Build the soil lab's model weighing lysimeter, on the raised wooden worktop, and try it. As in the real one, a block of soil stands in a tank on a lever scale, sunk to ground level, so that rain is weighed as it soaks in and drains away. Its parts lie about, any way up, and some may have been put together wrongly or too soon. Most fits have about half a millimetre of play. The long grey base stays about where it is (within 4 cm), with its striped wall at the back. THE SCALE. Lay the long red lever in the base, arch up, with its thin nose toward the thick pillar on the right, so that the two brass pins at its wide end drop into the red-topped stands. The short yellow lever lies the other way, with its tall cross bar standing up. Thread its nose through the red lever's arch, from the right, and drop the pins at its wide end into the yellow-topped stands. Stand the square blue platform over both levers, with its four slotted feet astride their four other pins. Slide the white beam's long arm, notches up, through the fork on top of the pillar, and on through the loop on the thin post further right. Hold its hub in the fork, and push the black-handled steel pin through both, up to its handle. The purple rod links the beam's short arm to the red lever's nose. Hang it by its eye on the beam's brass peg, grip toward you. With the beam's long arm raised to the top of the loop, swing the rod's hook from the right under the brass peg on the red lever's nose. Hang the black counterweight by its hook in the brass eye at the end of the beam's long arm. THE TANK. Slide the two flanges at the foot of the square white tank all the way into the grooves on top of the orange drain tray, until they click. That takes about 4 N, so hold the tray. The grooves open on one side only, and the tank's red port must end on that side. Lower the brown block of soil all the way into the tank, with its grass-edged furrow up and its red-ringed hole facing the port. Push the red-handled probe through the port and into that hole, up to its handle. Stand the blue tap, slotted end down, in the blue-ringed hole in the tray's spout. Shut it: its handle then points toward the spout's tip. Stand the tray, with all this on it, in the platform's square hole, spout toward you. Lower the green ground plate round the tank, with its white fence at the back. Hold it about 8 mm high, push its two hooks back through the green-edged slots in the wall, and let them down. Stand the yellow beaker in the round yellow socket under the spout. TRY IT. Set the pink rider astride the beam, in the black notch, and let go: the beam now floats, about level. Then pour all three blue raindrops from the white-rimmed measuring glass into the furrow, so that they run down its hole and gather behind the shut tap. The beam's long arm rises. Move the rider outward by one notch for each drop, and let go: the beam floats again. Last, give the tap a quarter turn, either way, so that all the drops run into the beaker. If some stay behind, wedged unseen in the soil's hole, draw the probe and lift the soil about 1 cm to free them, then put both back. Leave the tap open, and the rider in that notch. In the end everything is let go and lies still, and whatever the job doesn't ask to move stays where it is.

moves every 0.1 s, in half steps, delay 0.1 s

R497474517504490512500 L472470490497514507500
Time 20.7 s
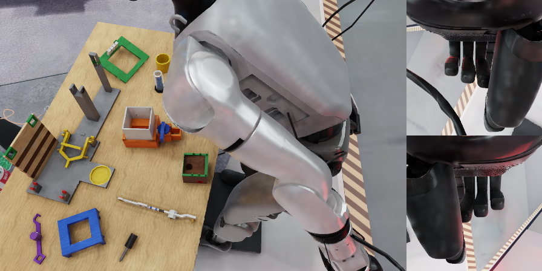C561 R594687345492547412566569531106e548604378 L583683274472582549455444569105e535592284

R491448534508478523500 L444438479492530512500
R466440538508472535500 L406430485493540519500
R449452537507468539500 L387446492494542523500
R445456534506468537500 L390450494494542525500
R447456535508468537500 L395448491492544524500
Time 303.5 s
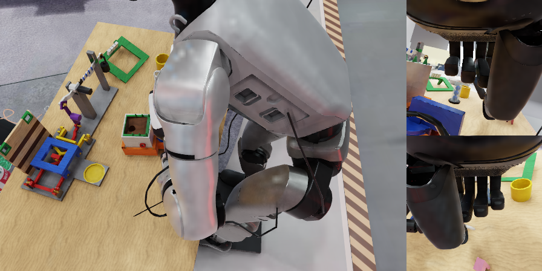C561 R493665377514585450401514497014e540581412 L484657365549563560513562423042e497612279

R511508470485504494493 L527500504500506498500
R509508470485504494493 L527500504500506498500
R510508472485504494493 L527498504502506498500
R508506472487504494493 L523498502
R508502476489500496493 L514496502
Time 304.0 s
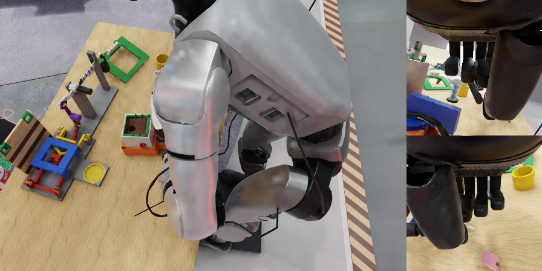C561 R494667375514581444401517501014e540584411 L486657366551563559512563423042e497612279

R507498481493498497493 L508498501
R508496485494498499493 L504498501
R504494485
R504494485
R504494485
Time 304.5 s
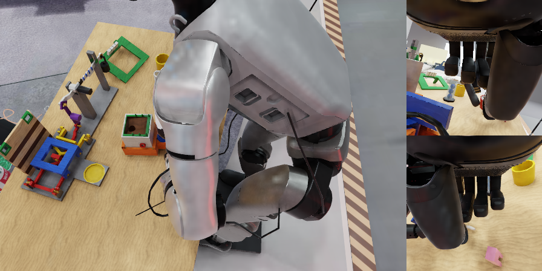C561 R495668374514580442402518501014e540585411 L487657366551563559512563423042e497612279

R502494488
R500494490
R501496494
hold
hold
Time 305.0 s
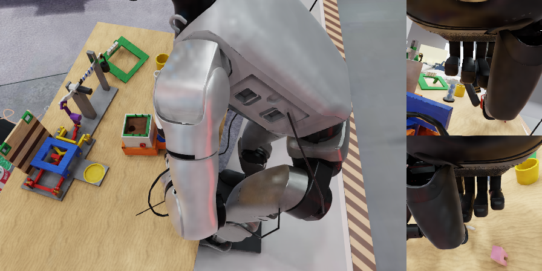C561 R495667372515579441402518500014e540584411 L487657366551563559512563423042e497612280

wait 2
L498504502498500502500
L496510503
L497514507
L499520506
L501522506
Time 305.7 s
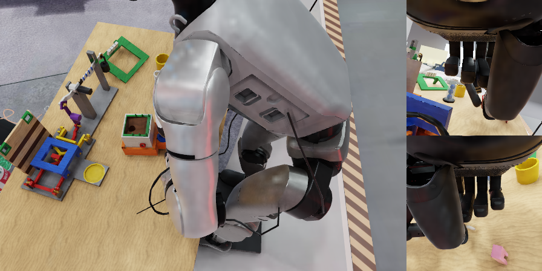C561 R495667372515579441402518500014e540584411 L487658367551563559512563423042e497613281

L501522506
L499518504
L501516504
L501516504
L499514504
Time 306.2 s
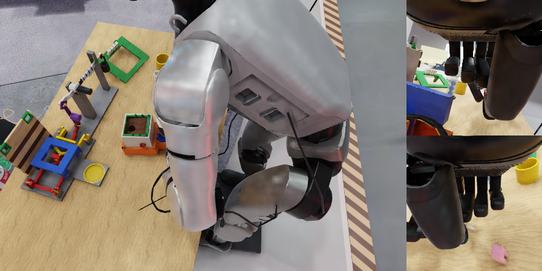C561 R495667372515579441402518500014e540584411 L487660369550563559512563423042e497614283

L498514502
L498510500
L498508498
L498504498500500502461
L498504498500500502461
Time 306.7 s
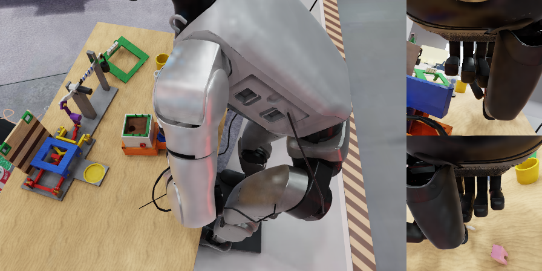C561 R495667372514579441402518500014e540584411 L487662369550564559511562423013e497615285

L498502500500500500491
L498500500500500500493
L498500500500500500493
L500500500500500500493
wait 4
R500500500500500500529
R500500500500500500529
R496492515500500500517
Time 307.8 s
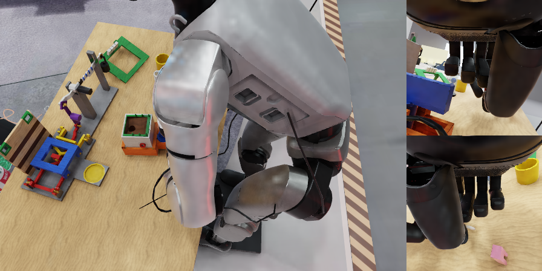C561 R495667372515579441402518500027e539583411 L487662369550564559511563423013e497614284

R493484532500500500506
R481462554505500503505 L501478480504492489493
R469446568508502509505 L501456459506482477493
R450436567515498518508 L496446454509478470493
R435434561518496525508 L486448464512478474493
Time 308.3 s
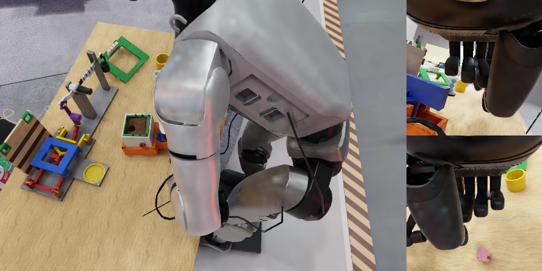C561 R496660382518581444402520498031e537575414 L489658362552557563523562425013e499612280

R429436560523492527506 L483458468510480476493
R430450566525490526519 L482462464510478476493
R429464573527490526519 L485466458508478474493
R438476569524492522512 L484470462508480476493
R445496574528492520520 L481472461508480476493
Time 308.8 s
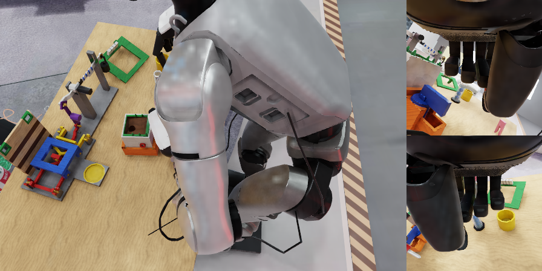C561 R484650393508591458400505491046e536568414 L485652354551544574544561434013e502606273

R446512578530490519520 L481472459510480474493
R448518576528492520512 L483476458508482474493
R454532575528494520507 L481480461506482477493
R459544572527496518506 L479484461506482477493
R460556574529496517505 L479484459506480477493
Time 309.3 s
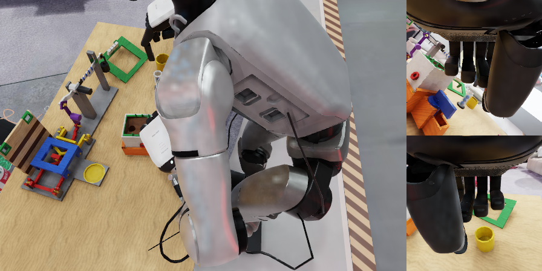C561 R473657405499597476402494481064e531573417 L482647345546529584563555446013e503601268

R475538557520500511500e483536507 L475486449507478470493
R492520540513502504500e500518500 L472490440507476466493
R498502523507504503500 L465494437508474464493
R492498515505502503500 L463496437508472464493
R487494516505502505500 L464502439508472462493
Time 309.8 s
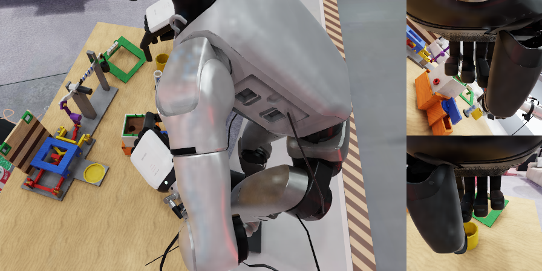C561 R473661409498598481402494480064e529578418 L476646334537514592581543461014e502597266

R484492515505502505500 L466506441508472462493
R486492514505502505500 L464512443508472462493
R490494512 L463516445506472463493
R495498505 L461522450506474463493
R496498503 L462526454506474463493
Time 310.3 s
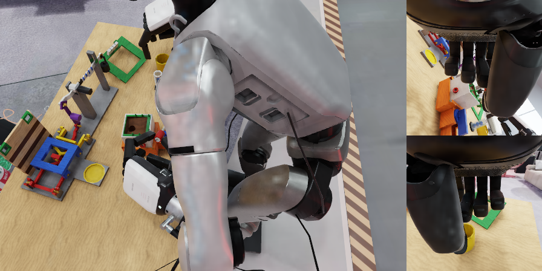C561 R472660411496598483402492481064e529578418 L470648324519498598596521482014e501597266

L463532458506474463493
L465536459506472463493
L468540465506472464493
L473540472505476469493
L480534477502482475493
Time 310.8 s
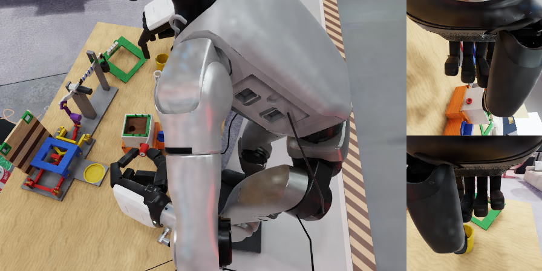C561 R471660411495599483402492481064e529578418 L464655319498488599600496502014e499599267

L487530482499488480493
L489528486499490484493
L492526491498494488493
L492526489496494490493
L494524489496496490493
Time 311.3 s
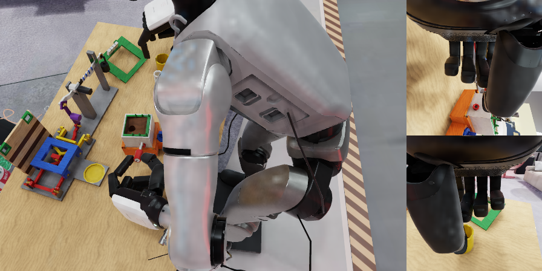C561 R471660411495599484402492481064e529578418 L462660318488485598598484510014e498601269

L496524488496494490493
L494524489496494490493
L496520490495498495493
L500514490495500497493
L503508491
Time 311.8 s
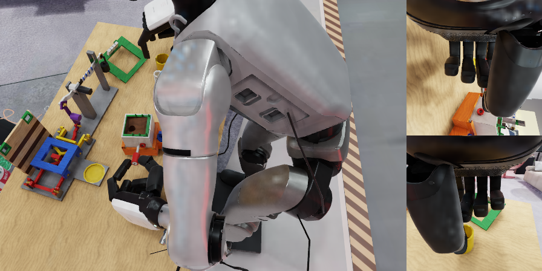C561 R471660411495598483402492481064e529578418 L461663318482485597597479514014e497602270

L502508489494502501493
L502506489494504501493
L502506489494504501493
L501504492
L499502494
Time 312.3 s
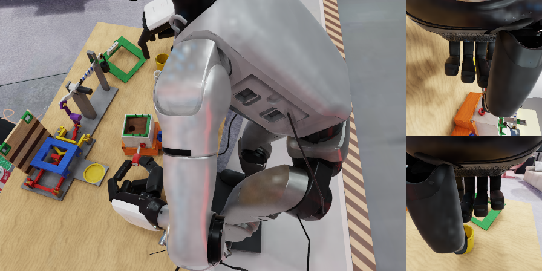C561 R471660411495598483402492481064e529578418 L461664317484486598597479513014e497602270

hold
hold
hold
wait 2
L505504503500498500493
L509508505498498500493
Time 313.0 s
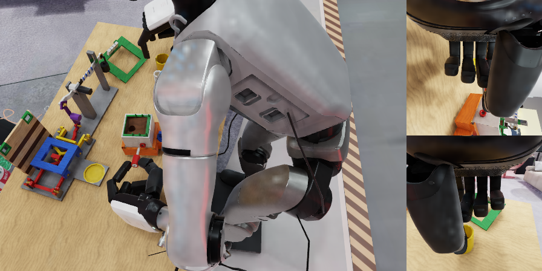C561 R471660411495598483402492481064e529578418 L461664316484487598597480514014e497602270

L511510504
L513510506
L511508506
L510506509
L507504505
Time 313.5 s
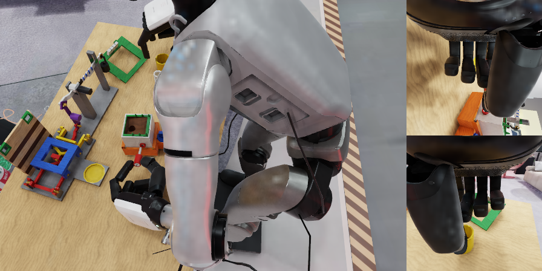C561 R471660411495598483402492481064e529578418 L462665317483488598597481515014e498604271

L507502503
L504502501
L504502501
L504502501
L504500501
hold
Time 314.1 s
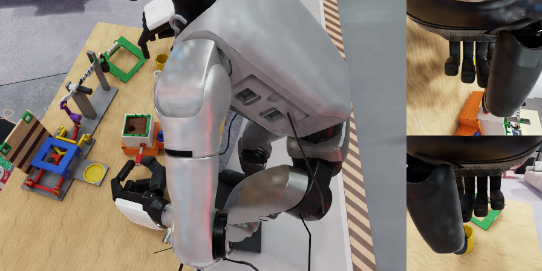C561 R471660411495598483402492481064e529578418 L462666318483488598597480514014e498604271

hold
hold
hold
L501500504
L499502506
L499502506
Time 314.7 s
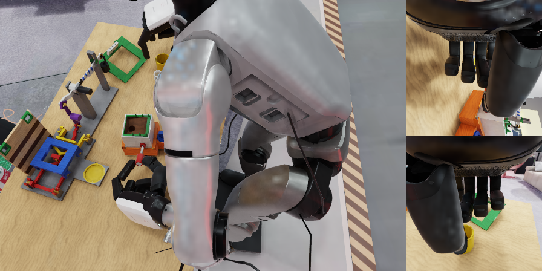C561 R471660411495598483402492481065e529578418 L463666318483488598597480514014e499604271

L499502508
L498500511
L498500511
L498500511
L500500512
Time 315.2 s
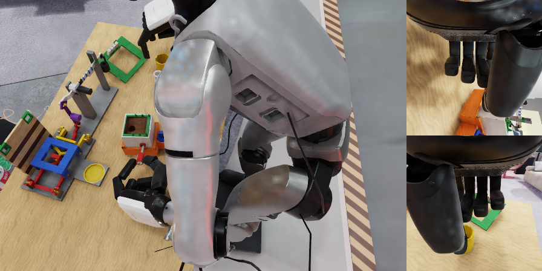C561 R471660411495598483402492481065e529578418 L463666319483488598597480515014e499604271

L501502516
L499502518
L499504518
L499504518
L501504518
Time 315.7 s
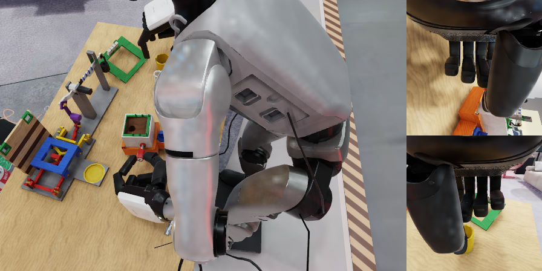C561 R471660411495598483402492481065e529578418 L463667322483488598597480515014e499605272

L501504518
L499504518
L499504520
L500502514
L501502508
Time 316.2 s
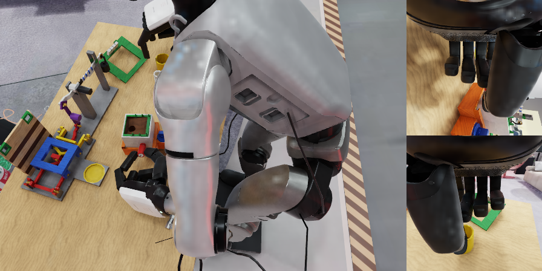C561 R471660411495598483402492481065e529578418 L463667325483488598597480515014e499606273

L501500504
L499500504
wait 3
R500510500
R502518502
R504528501 L502502502
R511532502
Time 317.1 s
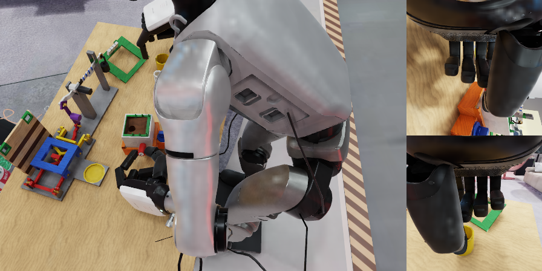C561 R470662411493598483402490481065e528580418 L463668325482488598597480515014e499606273

R511528502
R512524502 L500500502
R511522502
R506522501 L500502502
R508520501 L500502502
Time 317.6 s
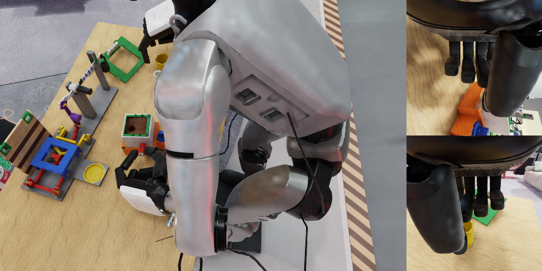C561 R470666411494598483402491481065e527584418 L463668325482488598597480515014e499606273

R510520500
R508520501
R506514501
R508510501
R508506499500498498460
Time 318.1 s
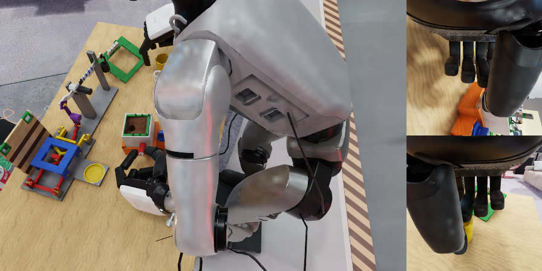C561 R471668411494598483402491482065e527586418 L463668326483488598597480515014e499606273

R506504499500498498460
R506504499500498498481
R504504499502498498491
R504504499502498498491
R504504499502498498491
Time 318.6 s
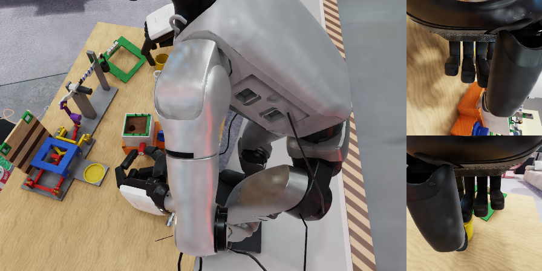C561 R471669411494598484402491481043e527586418 L463668326483488598597480515014e499606273

R504502497
R504502499
R504502499
R504502499
R504502499
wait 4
L500500500498498500540
L500500500498498500540
R502486500 L501494492500500500527
R502470498 L497478482505500503509
R493454497 L496474464505500503506
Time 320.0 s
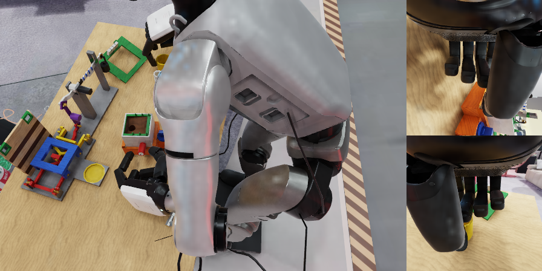C561 R475668411499599484402496479043e527583418 L463668325484490598597480513041e498605272

R471440499498504511490 L494474452
R461436496498504512490 L490472439501492496506
R461436494498504512490 L489472433498488490506
R463452496498504511490 L486468429497480482509
R467468499498502511490 L483466434496474476508
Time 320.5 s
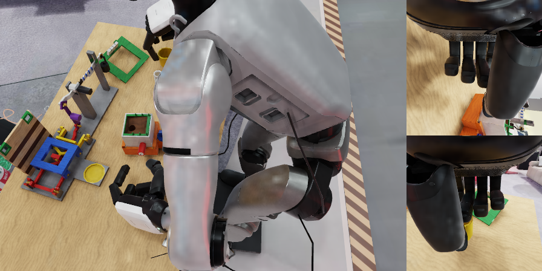C561 R473659410498599484402495480043e529576418 L463663311479494598595474519045e496597266

R476482504499504508490 L483470436495472472510
R484488503499502506490 L487478443496474474508
R484490503499504506490 L490484453496478478506
R487490504499504506490 L493490471498484486505
R488492504499504506490 L494490475498488488508
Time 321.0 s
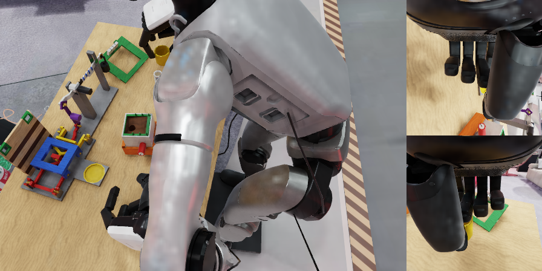C561 R472658409497599484402494480043e529575418 L462659301465501594586462533050e492586262

R490492502 L496492474496490490508
R494496501 L495492470494490489506
L496492474496490490505
L496492478499490492505
L498494476497490492500
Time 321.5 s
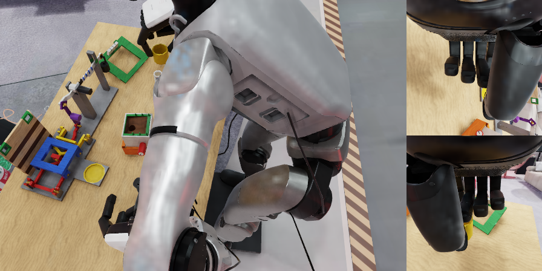C561 R471657410495598483402492481043e529576418 L462657297460506592581456538054e490581261

L496492476497490492500
L495492481497492494500
L496494487499494496500
L498496490
L498498490
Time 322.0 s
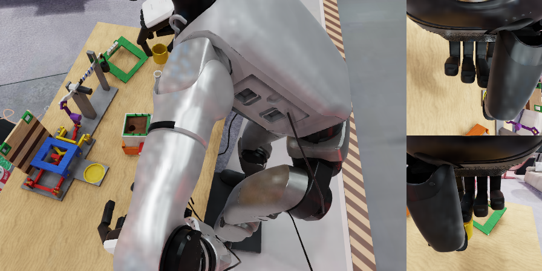C561 R471657410495598483402492481043e529576418 L462656295458508591579453540054e489579261

L498498490
L496498490
L497498492
L499500494
hold
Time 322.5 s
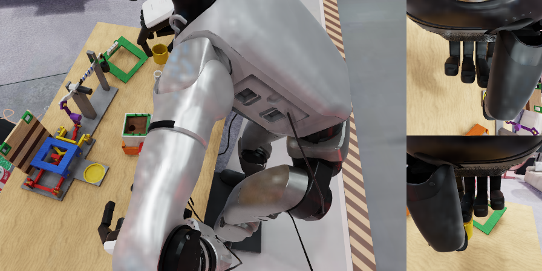C561 R471657410495598483402492481043e529576418 L462656294458508590578453541054e489578261

hold
hold
hold
Re521516490
Re541536479
R506504499e552550469
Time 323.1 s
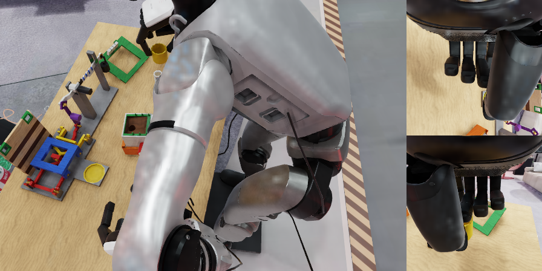C561 R470656410493598483402490484043e532578416 L462656294457508590578453541054e489578261

R510506498501494496490e545556466
Re540564461
Re535574454
Re526580449
R502504498e517584446
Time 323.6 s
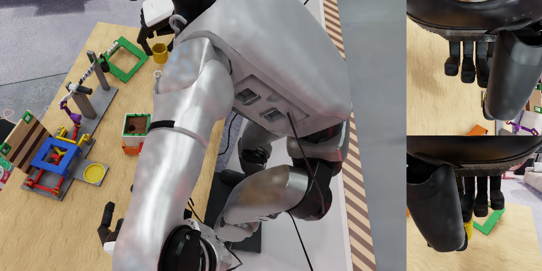C561 R470657410494598483402491481043e540590409 L462656294457508590578453541054e489578261

R502504498e505586444
R503504495e494586442
R505504495e490566455
R505504495
R501504496
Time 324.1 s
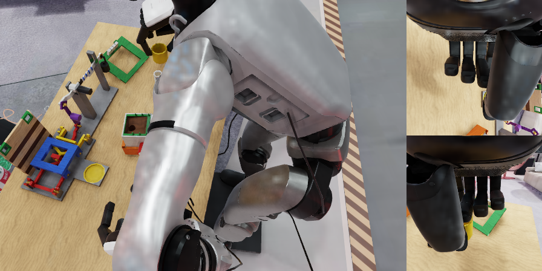C561 R471657410495598483402492480043e541602401 L462656294457508590578453541054e489578261

R497502494
R495500495
R495500497
hold
hold
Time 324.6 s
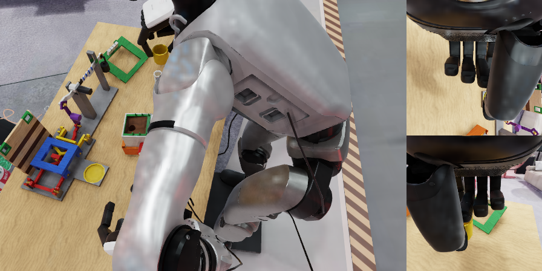C561 R471657409495598482402491481043e540604400 L462656294457508590578453541054e489578261

hold
hold
hold
R490460489502494500490
R480422479502486502490
R462414452501480504490
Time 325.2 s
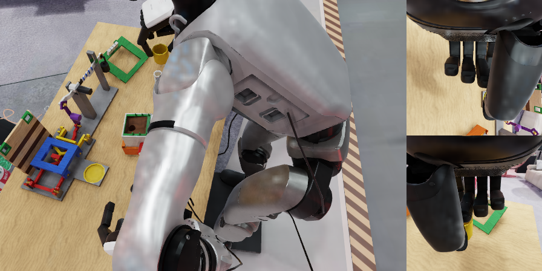C561 R470653409497599484403494478043e539604401 L462656294457508590578453541054e489578261

R452434433497478507490
R458458428496480503490
R463470421496480501490
R464476417496478501490
R466482416496478501490
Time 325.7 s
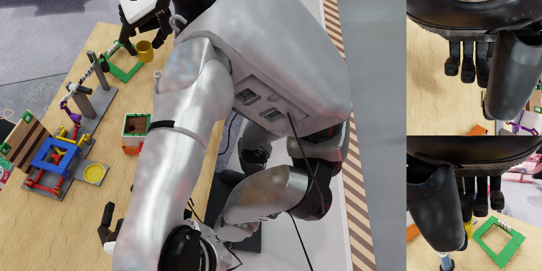C561 R460642394498599484408491461043e534603406 L462656294457508590578453541054e489578261

R468486418498478500490
R470488416498478498490
R472490417498480498490
R474496417498478498490
R474500417500478498490
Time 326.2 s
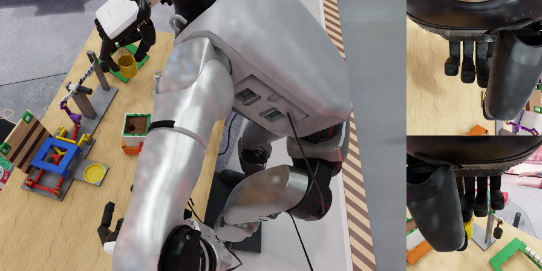C561 R451639377499598482415490448043e523607409 L462656294457508590578453541054e489578261

R475504421502478498490
R476508419501478496490
R478512418501476496490
R479516420501476496490
R479522424503476495490
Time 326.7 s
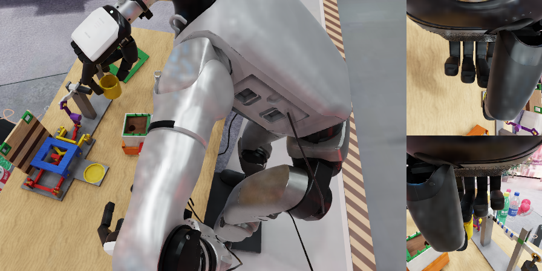C561 R445639361502598482425489435043e509611408 L462656294457508590578453541054e489578261

R479522422504476497490
R479522422504476497490
R479528424502478500490
R477536425504480499490
R476538427502480502490
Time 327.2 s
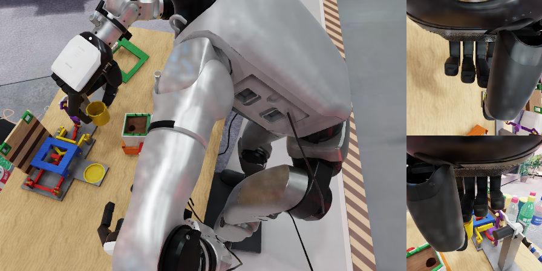C561 R439644345507598482435491424043e495615400 L462656294457508590578453541054e489578261

R474540429502482502490
R476542431503484504490
R477544433503486504490
R482526454503490506490
R484524462503490506490
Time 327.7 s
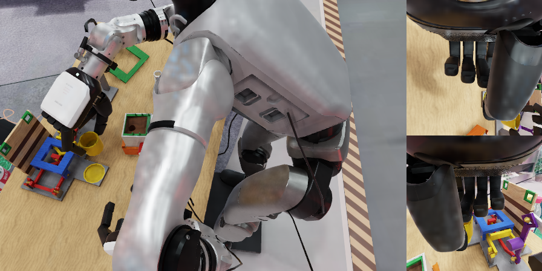C561 R435653331510598483442492419043e487617391 L462656294457508590578453541055e489578261

R484520462501490506490
R481522461501490506490
R486518466501492506490
R488508474501492506490
R488504478499494506490
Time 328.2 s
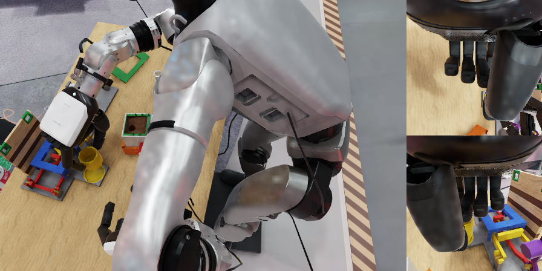C561 R433660327512598484445493417043e484617387 L462656294457508590578453541055e489578261

R489502482499494508490
R491502481499494508490
R491500481499494508490
R491500481499494506490
R489498482499494508490
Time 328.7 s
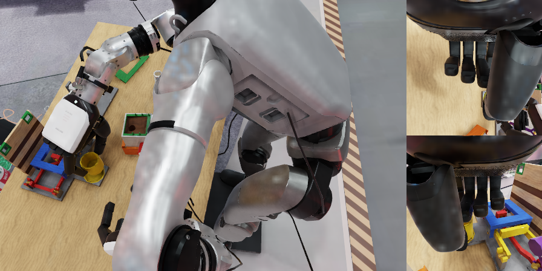C561 R433664325512598485446493416043e483617385 L462656294457508590578453541055e489578261

R487496484499494508490
R489490484499494508490
R489484486497494509490
R489482484497496509490
R489480486497496509490
